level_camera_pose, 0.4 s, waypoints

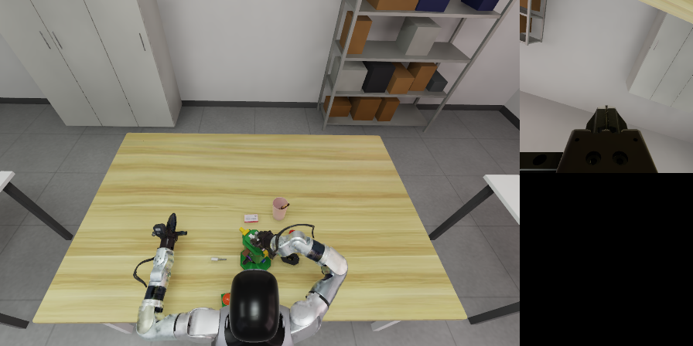R 7 876 427, -52 69 51, 70 1 71, 33. L -311 850 500, -1 -10 100, -94 33 3, 0. Camera 1116, 2 76 65, 100 -3 0
R502719357448569551570501571033 L422713375499490600406533503000

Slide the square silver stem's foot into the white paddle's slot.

R502727358453577543569502572034 L422713375500490600406533503000
